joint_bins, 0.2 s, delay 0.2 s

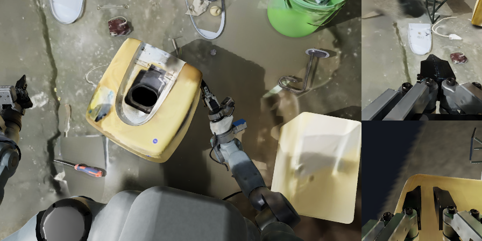R joints -46 80 -24 41 111 -5 -73, 504 38 282, 67 58 46, 36 30 -89, 15. L joints 149 -45 -85 -122 -72 -2 -7, 337 568 433, 88 24 -42, 26 -97 0, 0. Camera 104 17 1443, 20 5 -98, 23 -97 0

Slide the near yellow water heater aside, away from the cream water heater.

126 126 128 132 128 129 129 38 128 128 128 128 128 128 128 0
